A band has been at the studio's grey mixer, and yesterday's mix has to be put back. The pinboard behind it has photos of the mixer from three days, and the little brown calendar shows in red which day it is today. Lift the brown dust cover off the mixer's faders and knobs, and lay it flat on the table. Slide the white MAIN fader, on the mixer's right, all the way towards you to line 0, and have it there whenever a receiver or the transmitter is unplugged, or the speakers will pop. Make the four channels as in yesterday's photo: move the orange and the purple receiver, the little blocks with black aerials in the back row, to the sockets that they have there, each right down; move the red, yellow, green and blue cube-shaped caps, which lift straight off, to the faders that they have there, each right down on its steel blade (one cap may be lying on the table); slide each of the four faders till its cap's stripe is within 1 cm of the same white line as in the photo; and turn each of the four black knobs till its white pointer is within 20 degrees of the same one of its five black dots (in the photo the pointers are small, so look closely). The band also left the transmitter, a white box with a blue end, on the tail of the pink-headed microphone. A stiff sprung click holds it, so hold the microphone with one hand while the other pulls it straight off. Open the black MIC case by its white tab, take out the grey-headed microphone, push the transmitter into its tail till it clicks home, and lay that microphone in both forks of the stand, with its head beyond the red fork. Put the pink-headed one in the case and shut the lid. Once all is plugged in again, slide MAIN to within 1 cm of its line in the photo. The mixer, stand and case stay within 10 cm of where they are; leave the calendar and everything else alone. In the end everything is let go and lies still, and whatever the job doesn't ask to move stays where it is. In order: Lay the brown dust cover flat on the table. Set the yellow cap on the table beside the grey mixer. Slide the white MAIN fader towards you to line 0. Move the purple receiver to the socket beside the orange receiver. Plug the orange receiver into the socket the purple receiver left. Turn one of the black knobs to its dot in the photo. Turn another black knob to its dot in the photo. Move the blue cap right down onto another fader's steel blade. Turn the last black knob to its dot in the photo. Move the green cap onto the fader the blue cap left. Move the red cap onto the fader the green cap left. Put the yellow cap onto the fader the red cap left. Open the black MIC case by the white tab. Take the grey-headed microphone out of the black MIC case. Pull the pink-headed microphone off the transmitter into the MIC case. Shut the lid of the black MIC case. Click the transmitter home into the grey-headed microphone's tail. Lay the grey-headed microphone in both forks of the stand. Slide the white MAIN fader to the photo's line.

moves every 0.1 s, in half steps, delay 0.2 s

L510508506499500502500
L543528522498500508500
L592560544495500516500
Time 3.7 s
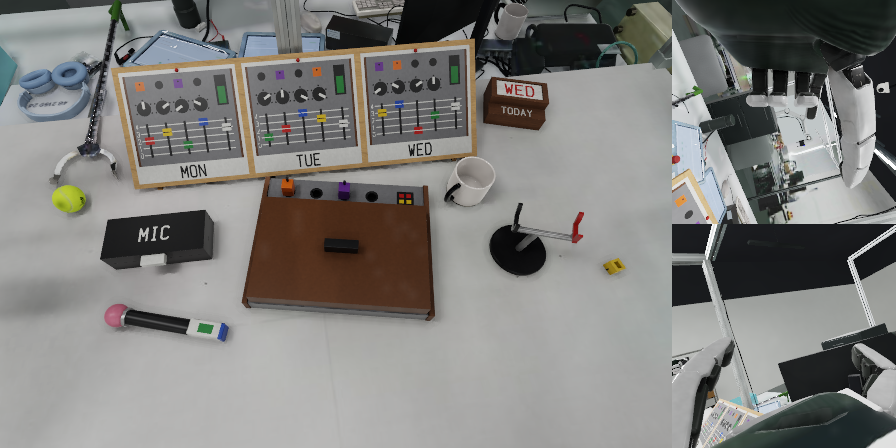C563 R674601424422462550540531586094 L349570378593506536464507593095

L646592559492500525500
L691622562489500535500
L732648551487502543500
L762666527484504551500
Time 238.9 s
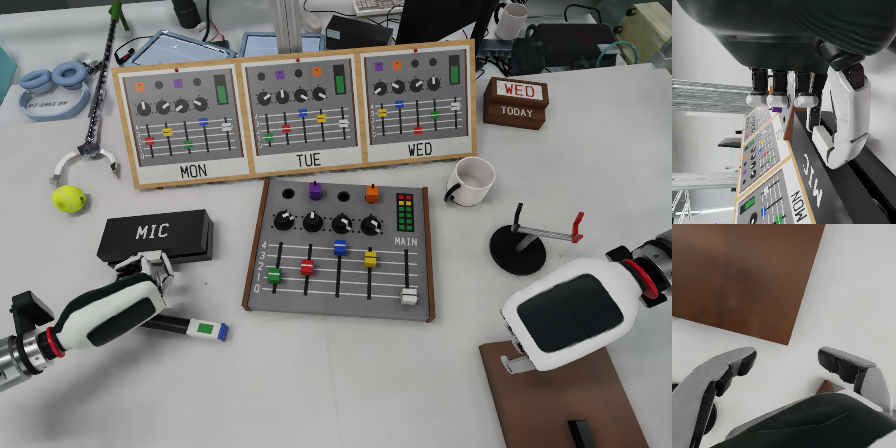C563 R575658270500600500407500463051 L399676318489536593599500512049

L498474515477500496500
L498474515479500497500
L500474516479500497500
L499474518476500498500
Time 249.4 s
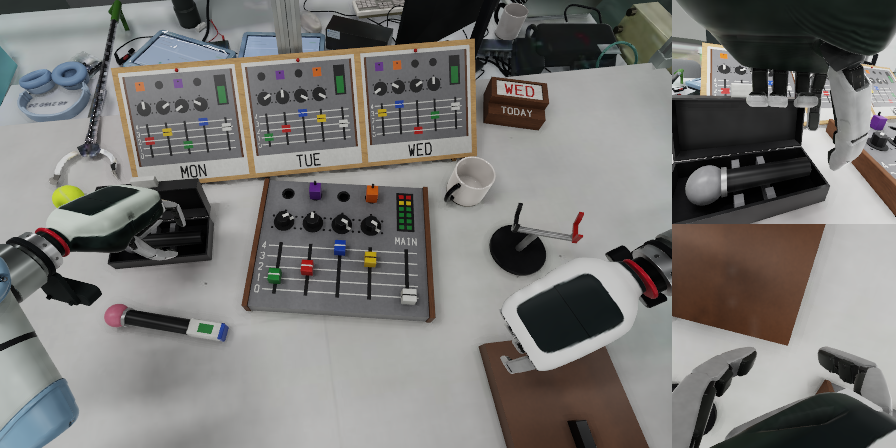C563 R575658270500600500407500463051 L415666324532595503506495600054

hold
hold
hold
hold
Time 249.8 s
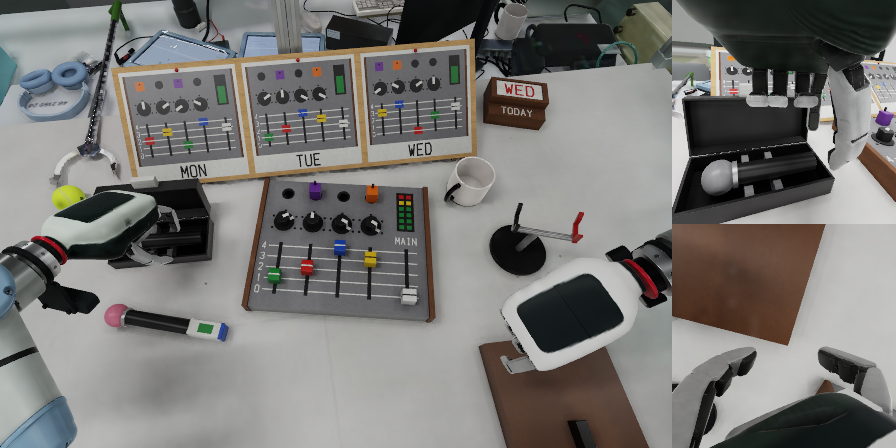C563 R575658270500600500407500463051 L414666322529596504504495600054

L480514518501492510500
L434542550503480532500
L395558573506468554500
L401544563504472553500
L447518532502486529500
L483504509499496509500
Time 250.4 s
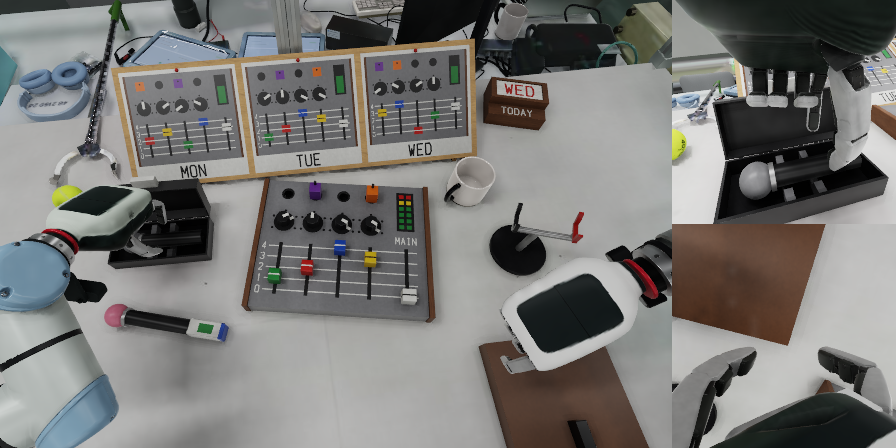C563 R575658270500600500407500463051 L402673330508599508492493599054

hold
hold
hold
hold
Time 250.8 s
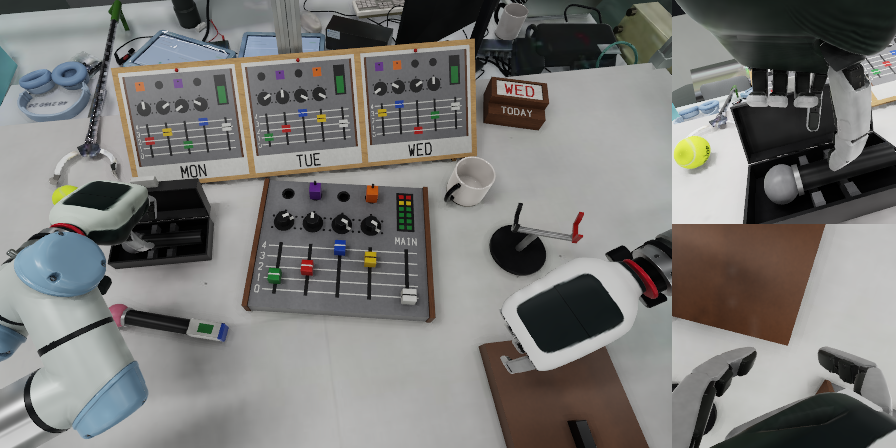C563 R575658270500600500407500463051 L397674333499600509489491599054

L501512503500502500494
L504524505500502500494
L502524504
L502526501
L502524501
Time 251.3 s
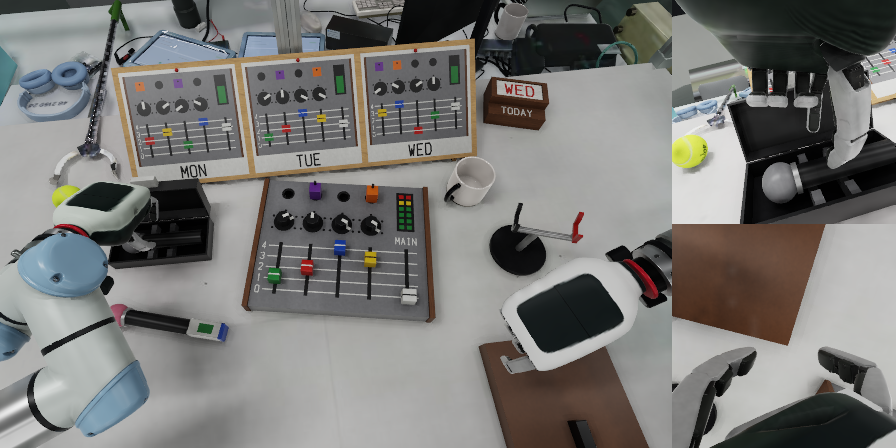C563 R575658270500600500407500463051 L398676334499600509490491599048

L500534500
L500532500
L497528501
L498524499
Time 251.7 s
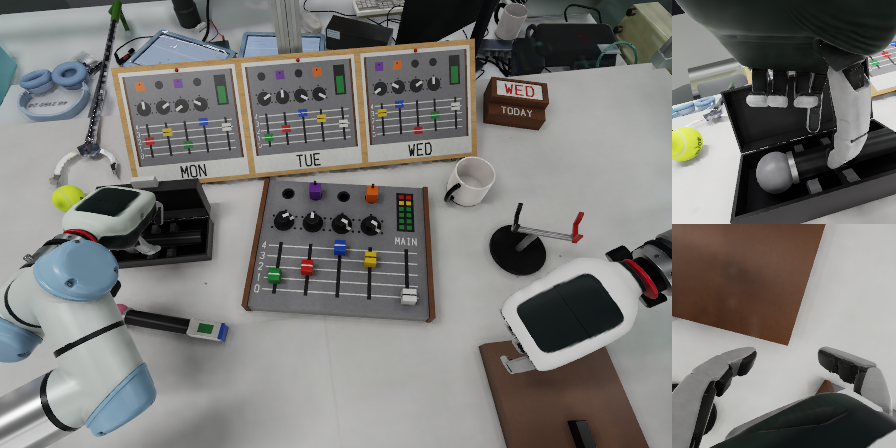C563 R575658270500600500407500463051 L398681334499600509490491599048

L498524499
L500522500
L499516502
L500508500
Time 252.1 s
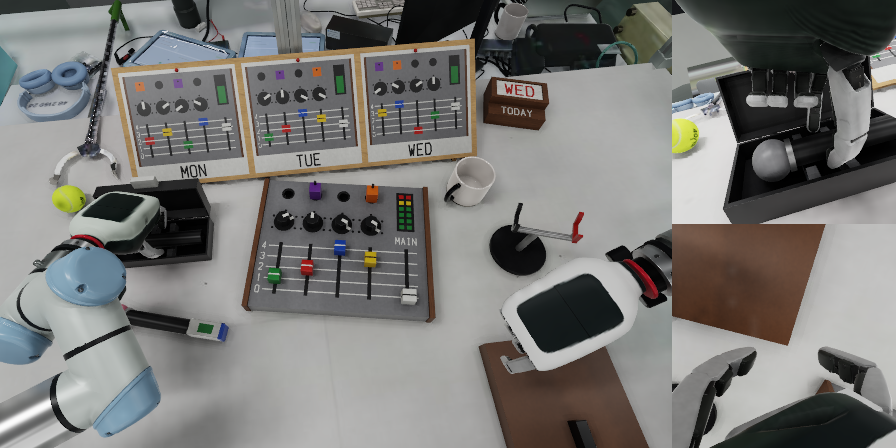C563 R575658270500600500407500463051 L398686334499600509490491599048

hold
L500500500500502500460
L500500500500502500460
L500500500500500500476
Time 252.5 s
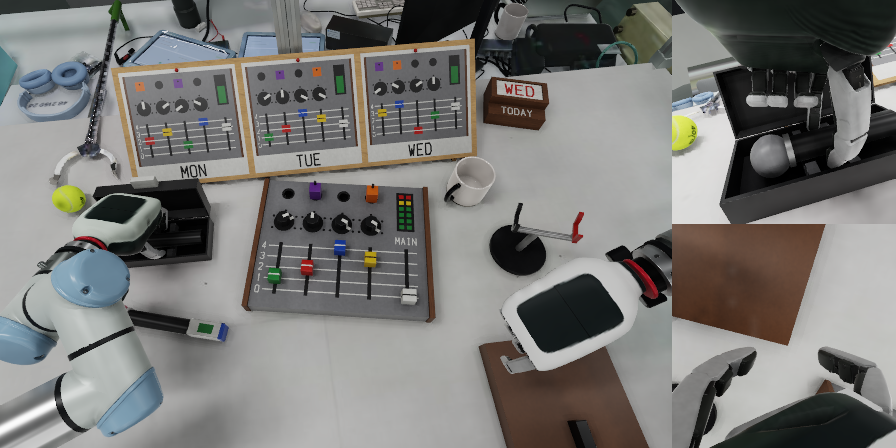C563 R575658270500600500407500463051 L398687334499600509490491599038

L498500499500500500476
L500500500500500500476
L500488500
L500476500
